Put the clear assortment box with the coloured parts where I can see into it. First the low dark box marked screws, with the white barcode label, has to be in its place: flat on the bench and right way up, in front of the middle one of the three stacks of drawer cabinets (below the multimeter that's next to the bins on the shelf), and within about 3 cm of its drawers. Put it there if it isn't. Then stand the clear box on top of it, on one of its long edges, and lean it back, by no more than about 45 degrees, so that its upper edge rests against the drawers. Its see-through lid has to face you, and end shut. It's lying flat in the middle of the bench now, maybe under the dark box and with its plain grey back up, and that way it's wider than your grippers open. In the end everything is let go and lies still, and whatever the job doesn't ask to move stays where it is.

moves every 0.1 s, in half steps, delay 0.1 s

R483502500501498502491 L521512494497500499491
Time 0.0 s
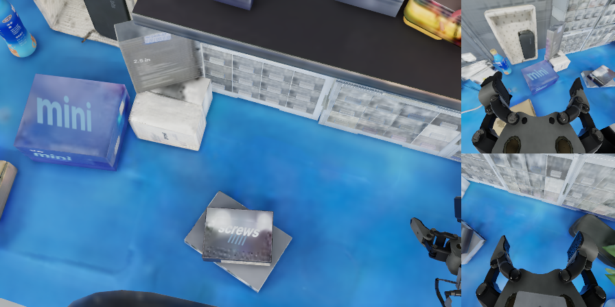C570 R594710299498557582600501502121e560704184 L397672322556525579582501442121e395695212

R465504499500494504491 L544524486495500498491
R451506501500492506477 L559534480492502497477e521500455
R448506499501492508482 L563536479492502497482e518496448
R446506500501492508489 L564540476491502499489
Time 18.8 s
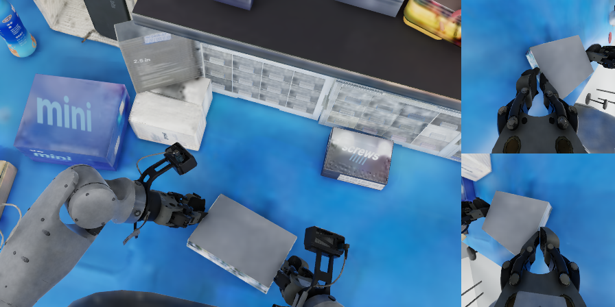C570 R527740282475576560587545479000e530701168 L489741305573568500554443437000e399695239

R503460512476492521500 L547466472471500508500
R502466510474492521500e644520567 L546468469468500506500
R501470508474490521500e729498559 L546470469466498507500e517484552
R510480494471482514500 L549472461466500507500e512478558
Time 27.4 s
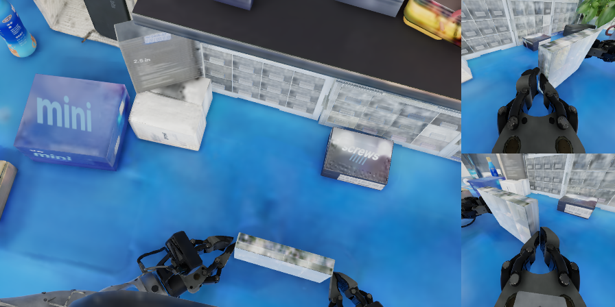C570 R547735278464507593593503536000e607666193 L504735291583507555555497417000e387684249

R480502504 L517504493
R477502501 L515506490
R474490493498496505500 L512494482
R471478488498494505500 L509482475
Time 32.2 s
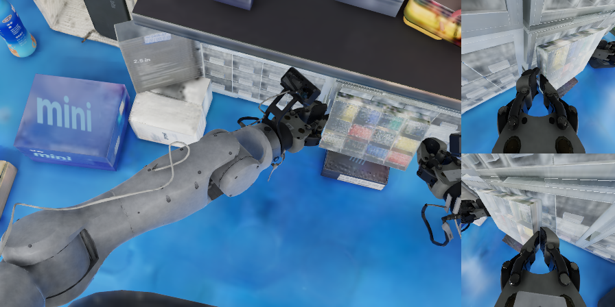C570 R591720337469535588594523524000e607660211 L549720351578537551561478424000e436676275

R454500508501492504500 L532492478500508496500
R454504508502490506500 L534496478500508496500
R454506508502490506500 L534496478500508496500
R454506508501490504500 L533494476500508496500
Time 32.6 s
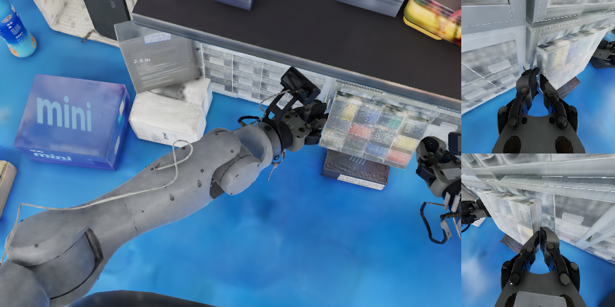C570 R591721338469535589594523523000e606661213 L549722352577537551561478424000e438676275

R453500506501490504500 L533490474500508496500
R452496504502490506500 L534486473500508496500
R452494504502490506500 L534484473502510495500
R452492504502490506500 L534482473502510495500
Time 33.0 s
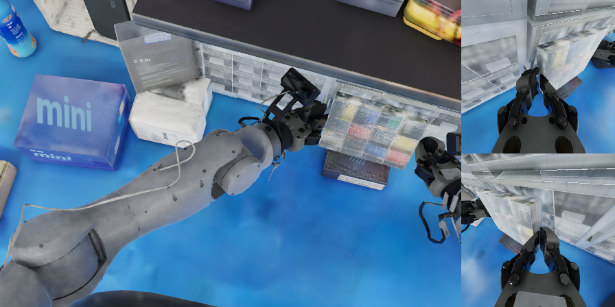C570 R591723338470535589595523523000e605661213 L549723352577537552561478424000e439676275

R452492504502490506500 L534482471500508496500
R452492504502490506500 L534482471500508496500
R452492504502490506500 L534482471500508496500
R452492504502490506500 L534482471500508496500
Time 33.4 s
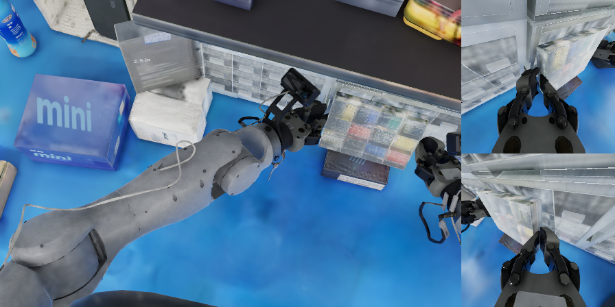C570 R591723338470535589595523523000e605661213 L549723352577537552561479424000e439676275

R452492504502490506500 L534482471500508496500
R452492504502488506500 L534482471500510496500
R452492504502488506500 L534482471500510496500
R452492504502490506500 L534482471500508496500
R450492505501490504500 L534482471500508496500
R450492505501490504500 L534482471500508496500
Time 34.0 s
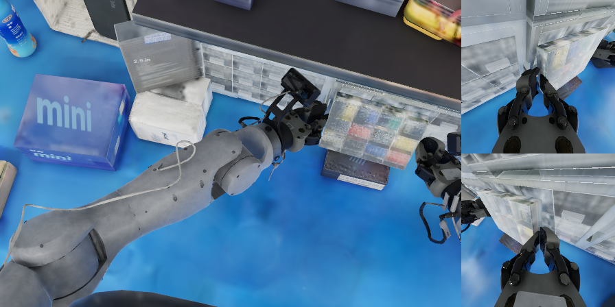C570 R591723338469535588594523524000e605661213 L549723352577537552561479424000e439676275

R450492505502490506500 L534482471500508494500
R450492505502490506500 L534482471500508494500
R450492505502490506500 L534482471500508496500
R467496503502490506500 L520488481500510496500
R482502503502490506500 L507494491500510496500
R494500500501490504500 L493492499500506496500
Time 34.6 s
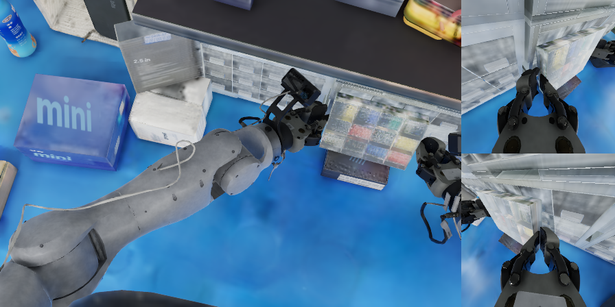C570 R592723338468535588594524525000e605661214 L550723352579536550559478423000e439676275

R505498496501494502500 L481492506
R505492476 L479488485
R499488460 L478490466
R490486439 L479486444
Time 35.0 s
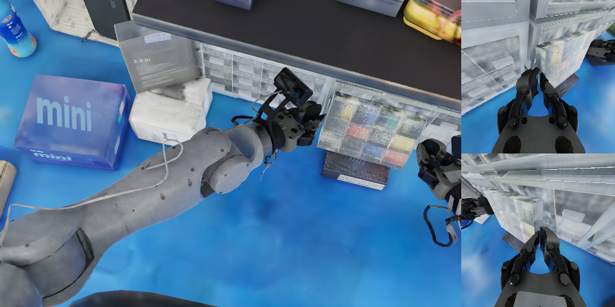C570 R591722336464533587593525528000e606661212 L546721350580535549558477422000e433677275

R487484430 L476484436
R490488439 L480486445
R492490447 L482488451
R491490450 L484490455e466518479
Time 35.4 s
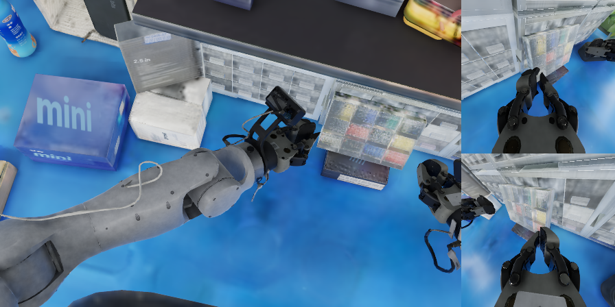C570 R589718324464533587593525528000e610656201 L542718339580535549558477422000e422680272

R492492454 L485494458e472518479
R496494463 L487494468
R497496471 L487494479
R497498476 L491494482
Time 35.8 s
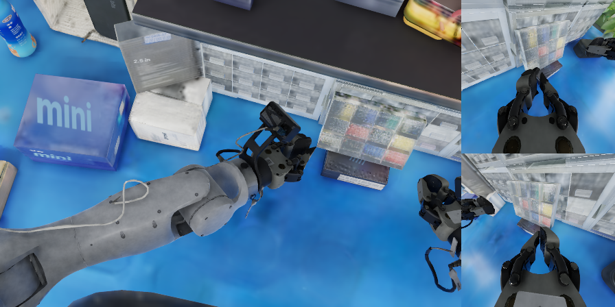C570 R587716317464533587593525528000e612653195 L539716331580535548557477421000e416683269

R498498479 L492496486
R497498482 L495498487
R498498484 L495500487
R498500484 L493500488
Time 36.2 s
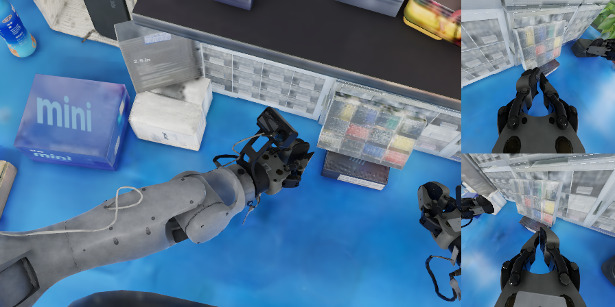C570 R586716313464533587593525528000e612651192 L538715328580535548557477421000e414683269

R498500484 L493500488
R499500487 L494500491
R499500492 L498502494
R500500496
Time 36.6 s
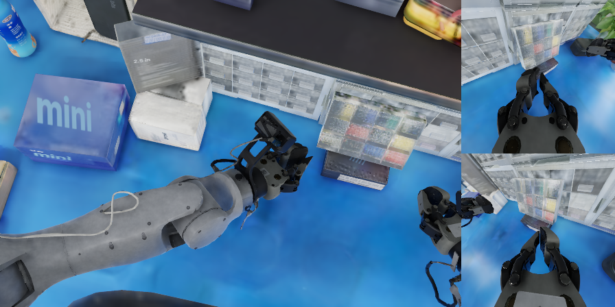C570 R586715311464533587593525528000e613650190 L537715326580535548557477421000e412683268

hold
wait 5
R500500500500500500540 L500500500500500500540
R500500500500500500540 L500500500500500500540
R500500500500500500540 L500500500500500500540
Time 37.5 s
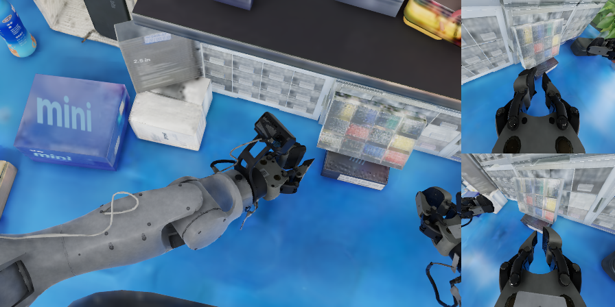C570 R586715311464534587593525528019e613649190 L537715326580535549558477421019e412683268

R500500500500500500540 L500500500500500500540
R500500500500500500540 L500500500500500500540
R500500500500500500540 L500500500500500500540
R500500500500500500540 L500500500500500500540
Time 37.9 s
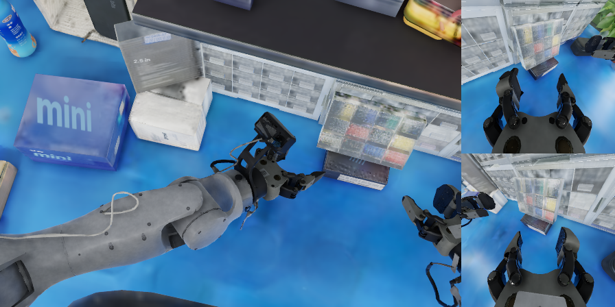C570 R586715311464534587593525528078e613649190 L537715326580535549558477421079e412683268

R500500500500500500535 L500500500500500500535
R500500500500500500521 L500500500500500500520
R500500500500500500508 L500500500500500500507
hold
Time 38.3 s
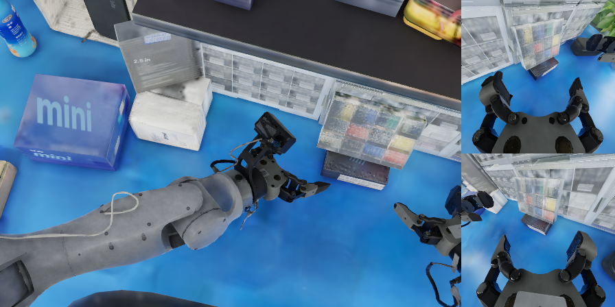C570 R586715311464534587593525528120e613649190 L537715326580535549558477421120e412683268

hold
hold
hold
hold
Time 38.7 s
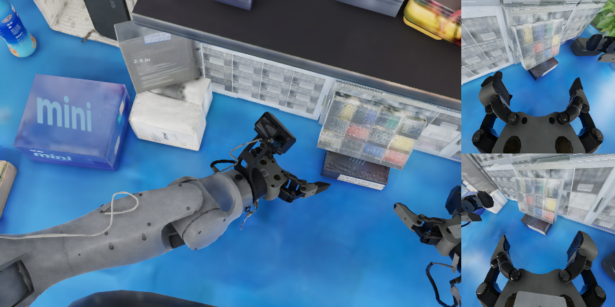C570 R586715311464534587593525528120e613649190 L537715326580535549558477421120e412683268

hold
hold
hold
hold
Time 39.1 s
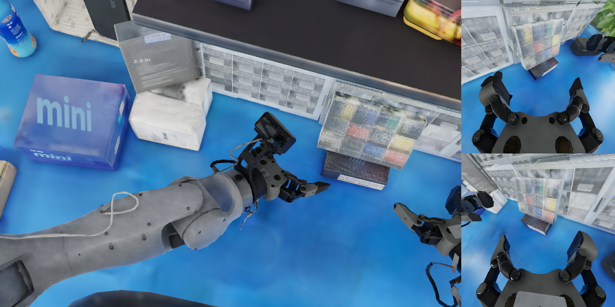C570 R586715311464534587593525528120e613649190 L537715326580535549558477421120e412683268

hold
hold
hold
hold
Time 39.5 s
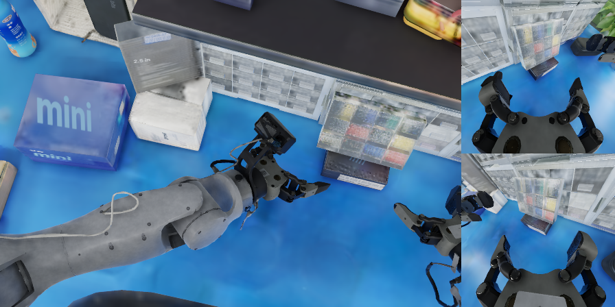C570 R586715311464534587593525528120e613649190 L537715326580535549558477421120e412683268

done
